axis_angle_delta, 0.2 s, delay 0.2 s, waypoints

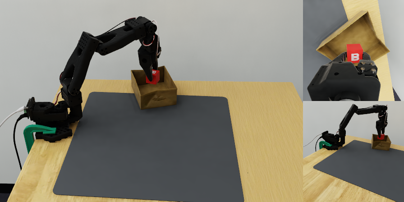R 231 139 74, 11 7 -99, 40 91 10, 29. Camera 192 -782 602, 3 83 -56, 100 -4 0

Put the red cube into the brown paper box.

position: 0.2 0.1 -1.6; rotation: -0.50 0.86 0.00 1.3; gripper: 0.0
